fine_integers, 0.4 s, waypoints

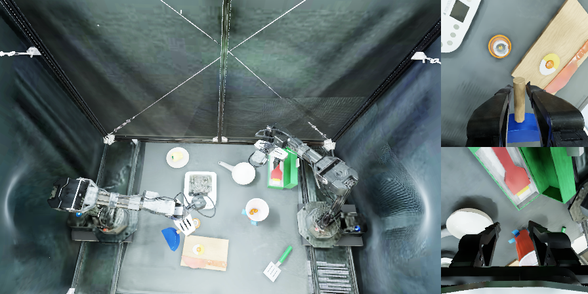R 246 -237 143, -39 -8 -92, -60 -74 32, 43. L -28 128 134, -6 -22 -97, -81 -56 18, 14. Camera -206 16 1263, 43 -2 -90, 2 -100 3
24599,-23658,14258,26920,-10157,-4998,4327,-2752,12839,13362,25939,-13353,692,1359

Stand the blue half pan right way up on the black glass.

21579,-18122,17536,23302,-19603,-5416,4358,10,4315,19419,23990,-5139,1083,0
